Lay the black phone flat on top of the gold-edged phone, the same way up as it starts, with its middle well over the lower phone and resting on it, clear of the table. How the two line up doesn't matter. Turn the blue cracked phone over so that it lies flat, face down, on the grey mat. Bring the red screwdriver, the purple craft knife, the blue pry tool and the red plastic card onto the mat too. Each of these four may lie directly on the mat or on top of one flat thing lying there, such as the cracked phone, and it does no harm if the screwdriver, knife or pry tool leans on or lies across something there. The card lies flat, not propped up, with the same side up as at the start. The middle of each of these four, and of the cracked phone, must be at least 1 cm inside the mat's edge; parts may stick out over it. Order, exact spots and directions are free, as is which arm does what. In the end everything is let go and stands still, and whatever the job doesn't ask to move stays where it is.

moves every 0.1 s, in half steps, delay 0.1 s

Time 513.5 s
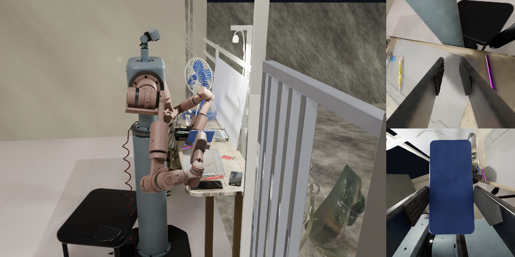C520 R509669676502495600473596505071e459666542 L493707740458579456458527587025e468672794

L498498585540492506500e519490493
L499494563530494504500e515492494
L501496535518496502500e511494495
L502498512506500501500e504498499
hold
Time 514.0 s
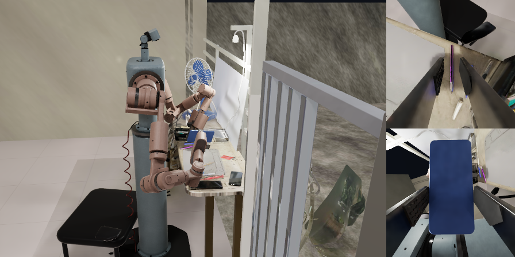C520 R509669676502495600473596505071e459667543 L493707757456587476453500588025e472670792

hold
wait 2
R497502506501498496490e501504504
R489504519500494486490e512510516
R478508539496488471490e528516530
R468514558494480457490e546520545
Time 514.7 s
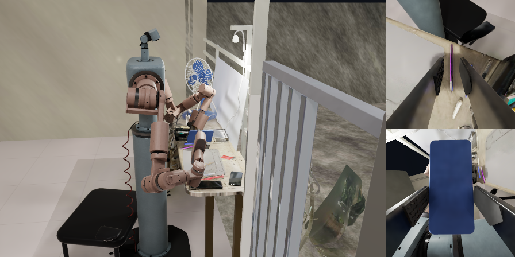C520 R507670678499496600481598504071e462668545 L493707757456587477453500588025e472670792

R460520573494472443490e564522561
R452528582493464432490e578520575
R448538584492458424490e591514585
R446550581491452418490e600502593
R454564572490446414490e608490598
